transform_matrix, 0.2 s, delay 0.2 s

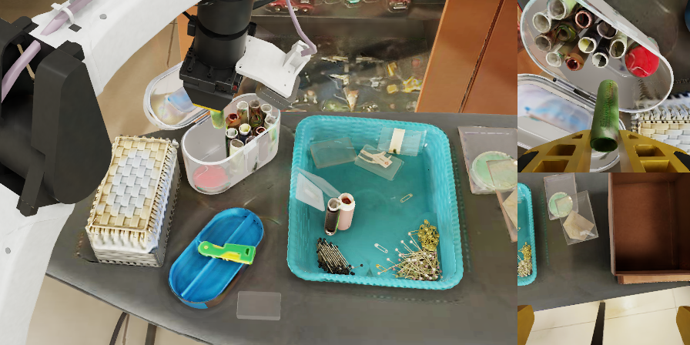R 275 -352 304, 47 1 -88, -1 -100 -1, 94. L 419 159 147, 13 16 -98, -99 6 -12, 16. Camera -124 -1 709, 60 12 -79, 18 -98 0
right matrix: 0.880 -0.008 0.475 0.275 -0.012 -1.000 0.006 -0.352 0.475 -0.011 -0.880 0.304; gripper: 0.094
left matrix: -0.044 -0.990 0.130 0.419 -0.985 0.065 0.158 0.159 -0.165 -0.121 -0.979 0.147; gripper: 0.016

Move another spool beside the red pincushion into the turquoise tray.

right matrix: 0.880 -0.009 0.476 0.275 -0.013 -1.000 0.006 -0.352 0.476 -0.011 -0.880 0.305
left matrix: -0.212 -0.961 0.177 0.408 -0.964 0.236 0.124 0.105 -0.160 -0.144 -0.976 0.164; gripper: 0.011
